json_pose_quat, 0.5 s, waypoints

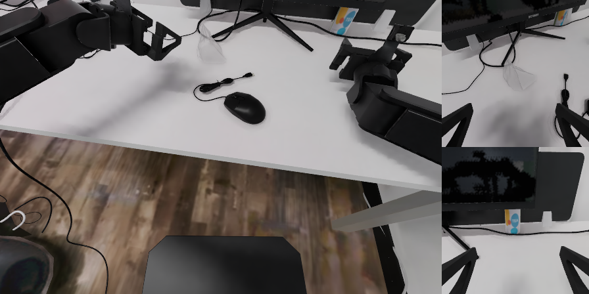R 684 -334 92, 97 -23 6, -23 -97 0, 100. L 672 161 128, 68 -60 -43, -67 -75 -1, 99. Base. Camera 219 25 388, 50 -1 -87, 1 -100 1
{"right": {"position": [0.684, -0.334, 0.092], "rotation": [0.087, 0.682, -0.080, 0.722], "gripper": 0.100}, "left": {"position": [0.672, 0.161, 0.128], "rotation": [0.188, 0.788, -0.304, 0.501], "gripper": 0.099}, "base": [0.000, 0.000, 0.000]}

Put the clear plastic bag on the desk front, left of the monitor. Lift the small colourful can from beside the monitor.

{"right": {"position": [0.684, -0.334, 0.093], "rotation": [0.087, 0.681, -0.080, 0.723]}, "left": {"rotation": [0.188, 0.789, -0.303, 0.501]}, "base": [0.024, -0.005, 0.010]}
